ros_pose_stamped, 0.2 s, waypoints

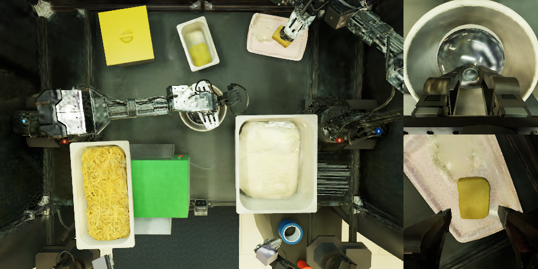R 332 -302 83, 5 10 -99, 81 -59 -2, 62. L 58 -5 58, 1 2 -100, 95 32 1, 22. Camera 0 -1 871, -5 0 -100, 0 -100 0
right_pose: {position: {x: 0.3321, y: -0.3021, z: 0.0831}, orientation: {x: -0.889, y: -0.454, z: -0.043, w: 0.033}}
right_gripper: {position: 0.0622}
left_pose: {position: {x: 0.0583, y: -0.0052, z: 0.0580}, orientation: {x: -0.583, y: -0.813, z: -0.009, w: 0.001}}
left_gripper: {position: 0.0219}

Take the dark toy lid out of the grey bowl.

right_pose: {position: {x: 0.3320, y: -0.3021, z: 0.0831}, orientation: {x: -0.889, y: -0.454, z: -0.043, w: 0.033}}
right_gripper: {position: 0.0626}
left_pose: {position: {x: 0.0583, y: -0.0052, z: 0.0604}, orientation: {x: -0.583, y: -0.813, z: -0.009, w: 0.001}}
left_gripper: {position: 0.0000}
